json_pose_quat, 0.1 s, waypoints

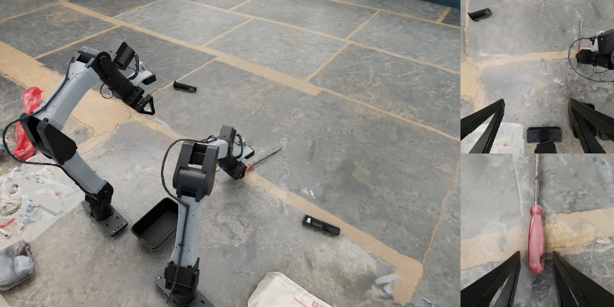R 456 -22 24, 46 -4 -89, -11 -99 -1, 48. L 273 255 310, 46 -1 -89, 0 -100 2, 98. Camera -164 -534 937, 53 47 -71, 67 -75 0
{"right": {"position": [0.456, -0.022, 0.024], "rotation": [0.007, 0.970, -0.056, 0.238], "gripper": 0.048}, "left": {"position": [0.273, 0.255, 0.310], "rotation": [0.008, 0.971, 0.001, 0.237], "gripper": 0.098}}

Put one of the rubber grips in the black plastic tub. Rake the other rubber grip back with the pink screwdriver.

{"right": {"position": [0.451, -0.023, 0.035], "rotation": [0.008, 0.969, -0.057, 0.239], "gripper": 0.049}, "left": {"position": [0.282, 0.251, 0.305]}}
